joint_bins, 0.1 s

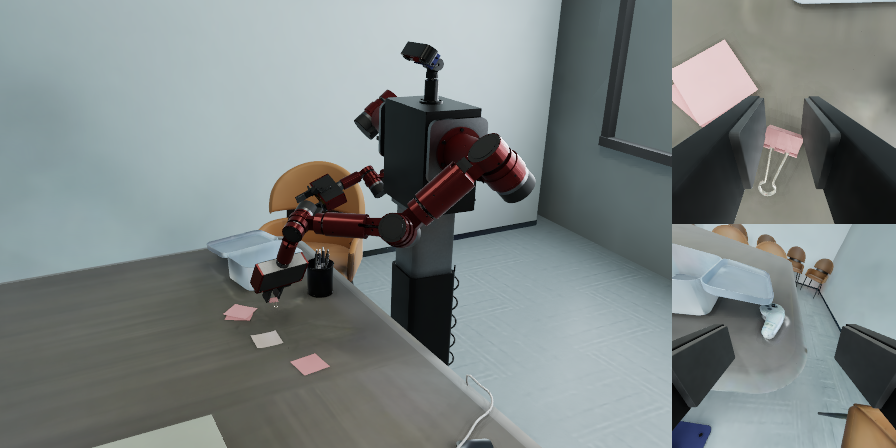R joints 51 -93 77 117 -50 -16 -155, 284 -429 139, 92 0 -38, 11 -96 27, 78. L joints -135 -103 138 -45 -44 62 39, 547 100 57, 12 -48 -87, -97 -25 1, 25. Camera 939 1740 890, -32 -88 -34, -94 34 0

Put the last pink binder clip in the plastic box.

128 128 128 128 128 128 128 253 128 128 128 126 128 128 127 0
